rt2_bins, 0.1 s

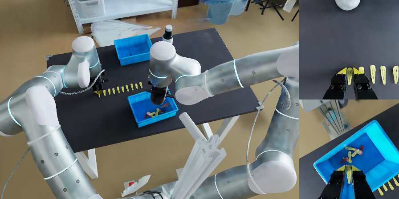R 479 -55 97, 0 0 -100, 50 86 0, 12. L 679 248 13, 0 0 -100, -4 -100 0, 12. Camera -108 146 1091, 52 -13 -85, -25 -97 0

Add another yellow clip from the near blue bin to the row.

0 128 128 128 128 128 128 234 128 128 128 128 128 128 235
